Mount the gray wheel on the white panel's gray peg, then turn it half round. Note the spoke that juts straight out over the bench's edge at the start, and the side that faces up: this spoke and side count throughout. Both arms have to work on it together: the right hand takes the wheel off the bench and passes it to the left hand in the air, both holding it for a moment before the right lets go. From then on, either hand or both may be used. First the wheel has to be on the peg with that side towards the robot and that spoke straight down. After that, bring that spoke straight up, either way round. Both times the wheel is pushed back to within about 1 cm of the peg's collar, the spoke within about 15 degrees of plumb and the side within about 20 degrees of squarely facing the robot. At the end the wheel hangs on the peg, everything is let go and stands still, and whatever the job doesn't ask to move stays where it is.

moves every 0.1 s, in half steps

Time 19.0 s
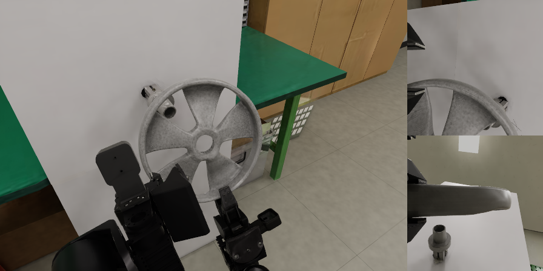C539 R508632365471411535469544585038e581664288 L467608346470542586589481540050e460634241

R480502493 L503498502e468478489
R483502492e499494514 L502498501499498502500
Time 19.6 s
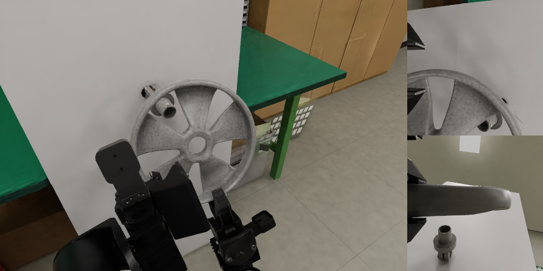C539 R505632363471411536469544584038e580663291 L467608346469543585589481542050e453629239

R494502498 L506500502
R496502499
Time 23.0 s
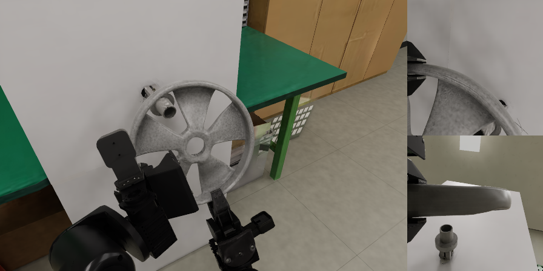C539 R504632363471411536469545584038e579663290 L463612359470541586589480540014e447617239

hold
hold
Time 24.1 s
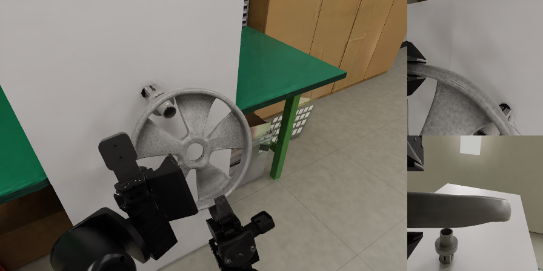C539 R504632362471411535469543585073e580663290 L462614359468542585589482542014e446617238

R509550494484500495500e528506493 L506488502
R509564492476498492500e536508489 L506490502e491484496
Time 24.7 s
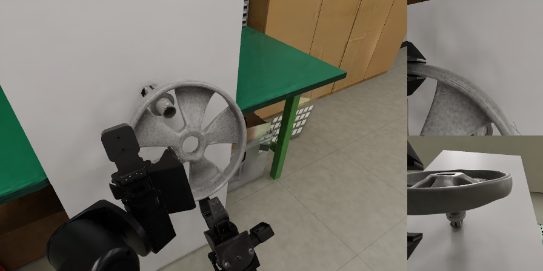C539 R500639364463427557472567568074e586664288 L459609361464534587590489542014e445613239

R462486531463496490500e511490526 L483436527513498532490
R462484531464496491500e505486534 L483438527513496532490
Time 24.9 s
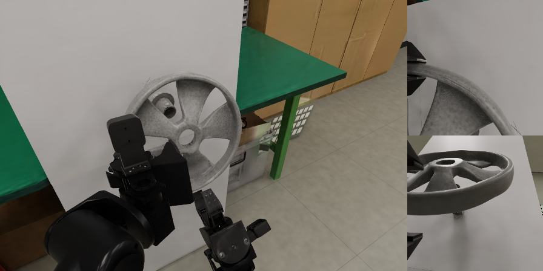C539 R496638368460437567474577558074e587664290 L457602364459526588590498543014e445609240

R462480534466496489500 L483442530513496530490
R469482532468496489500 L487448530513498527490
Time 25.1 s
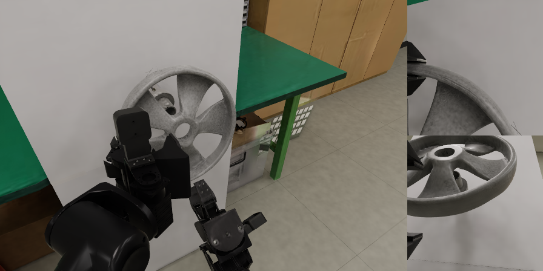C539 R492635372456450575477586545074e586662294 L454596368455515588589508545014e446606242

R482488524480498493500 L490462520509498519490
R486492522482498494500 L494476515506500512490
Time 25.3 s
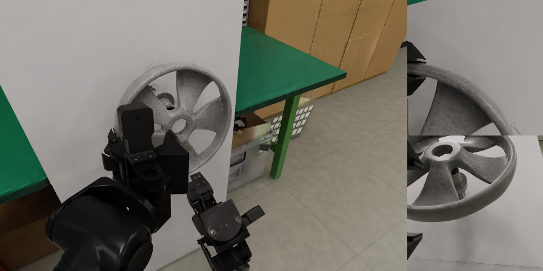C539 R490633373455453576478589541074e586661296 L453594369453511588588512546014e447604243

R487500525478498493500 L495478516506500509490
R489492524481498496500 L495482516506498509490e504478508
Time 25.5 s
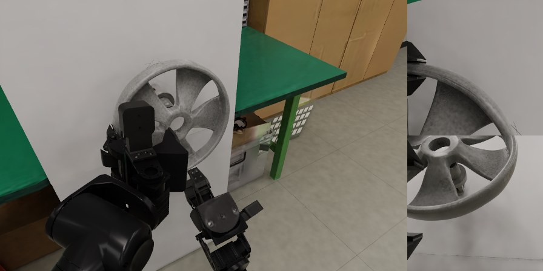C539 R488632376453462580480592532074e586660298 L452592371452507588587515546014e447603244

R492498521484500495500 L496484515504500508490e502478507
R495502516489500494500 L500488510
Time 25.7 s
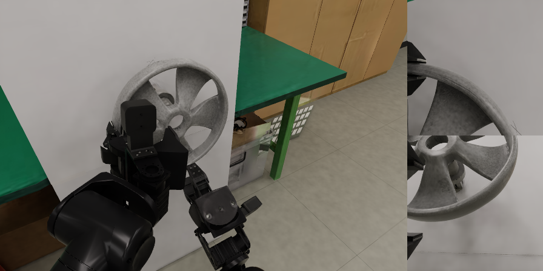C539 R487632377453465581480594529074e585659299 L451591372452506588587516546014e447601244

R496504512491500496500 L500488507503500502490
R495504514488500496500 L500488507
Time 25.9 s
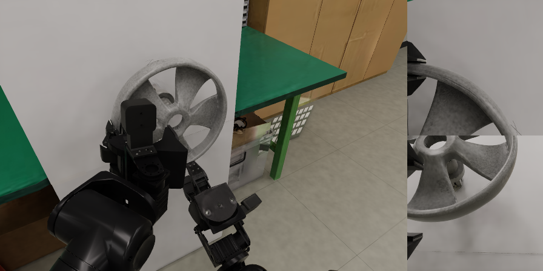C539 R487631379452469582482595526074e585659300 L451591373452505588587517546014e448601244

R494502515488500496500 L500490507503500502490
R494502515488500496500 L500488507502500504490
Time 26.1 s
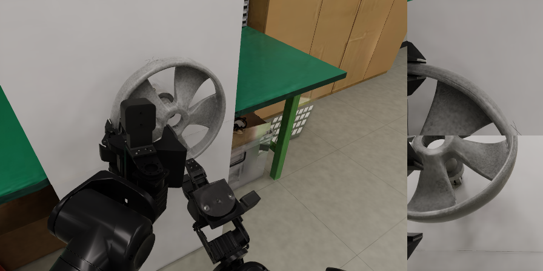C539 R486630380451472583482596522074e584658301 L450591373452504588586518547014e448601245

R496506515490500497500 L502490507
R498506509494500498500e503492512 L502490504
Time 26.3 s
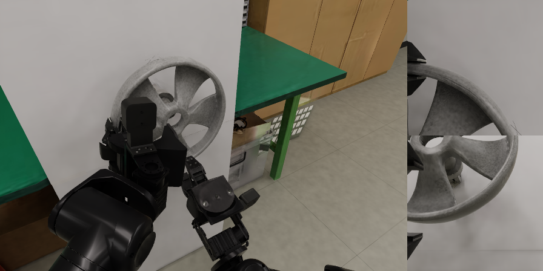C539 R486630381451474583482596520074e584657302 L450590374452503588586519547014e448601245

R501510506e504494511 L503492502
R500510503 L503492502
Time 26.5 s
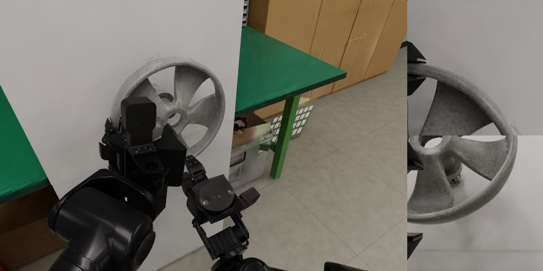C539 R486629381451474583483596520074e584657303 L450590374452503588586519547014e448601245

R500512503 L503492502
R499514504 L503492502
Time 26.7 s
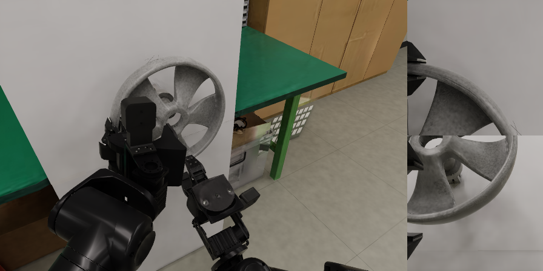C539 R486629381451474583483596520074e584657303 L450590374452504588586519547014e448601245

R499514504 L504492501
R500514503 L504492501
R500514503 L504492501
R500514503 L504492501
R500514503 L504492501
R500514503 L504492501
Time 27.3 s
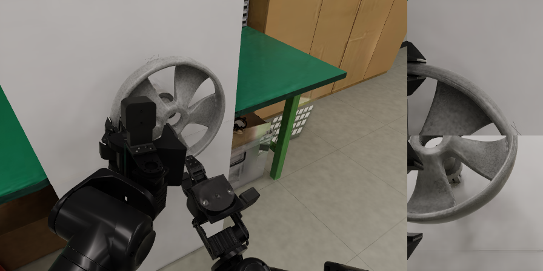C539 R486630381451474583483596520074e584657303 L450590374452503588586519547014e448600245

R500512503 L504494501
R500508503 L503496500
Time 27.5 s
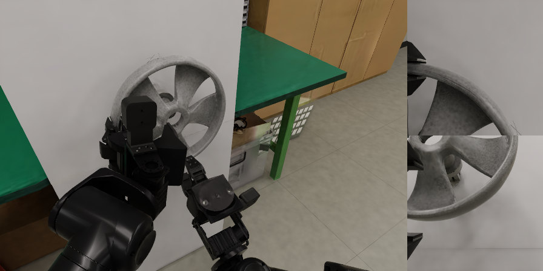C539 R486630381451475584483597519074e584657303 L450590374452503588586519547014e449600245

R502506501 L503496500
hold
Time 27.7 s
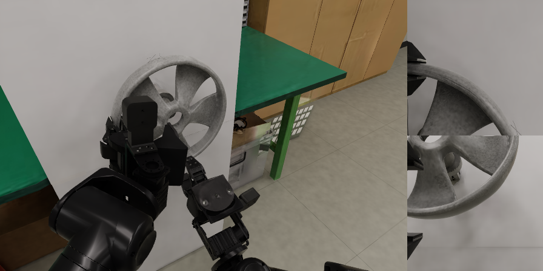C539 R486631381451475584483597519074e584657303 L451590374452503588587519547014e449600245

hold
hold
hold
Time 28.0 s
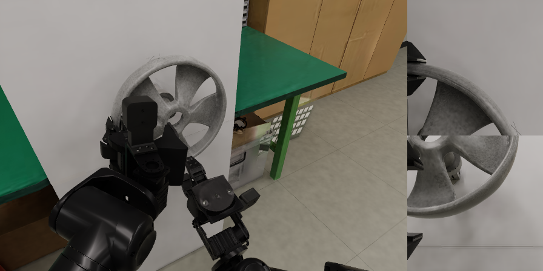C539 R486631381451475584484597519074e584657303 L451590374452503588587519547014e449600245

R496500505497500498473 L498498499504498501490
R493500510495500496472 L498500499508498503490
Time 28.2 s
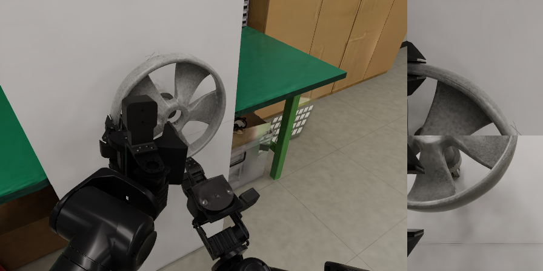C539 R485632382451478584485597517058e584656303 L451588374452500588586518548014e449601245

R492494511497500498481 L500508500
R493496512497498498495 L499512502503498500490
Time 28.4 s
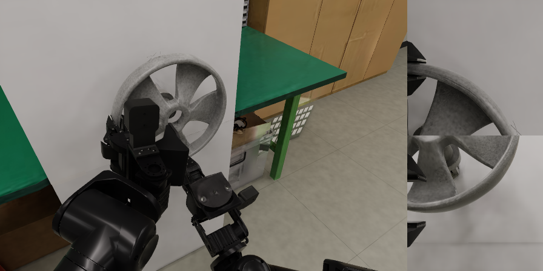C539 R485631383451479584486598516047e583656304 L451589374452499588586518548014e449601245

R492498511497498498500 L497506500504496501490
R494496511497500498500 L497508500
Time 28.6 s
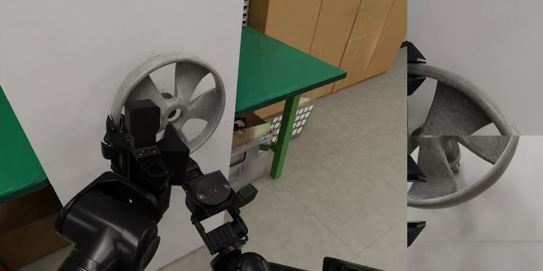C539 R484632384450481584487598514047e583655305 L451589374451497587585517549014e449602245

R493494512497500498500 L496510502500498500490
R492494514496500499500 L495506504
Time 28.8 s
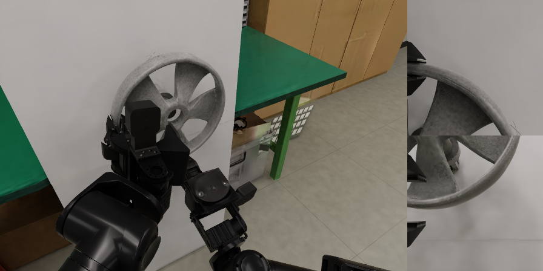C539 R484632385450483585488598513047e583655305 L451589374450497587585517550014e449602246

R492496511496500499500 L496506502502498501490e498492499
R492494511497500498500 L495506504e498490499
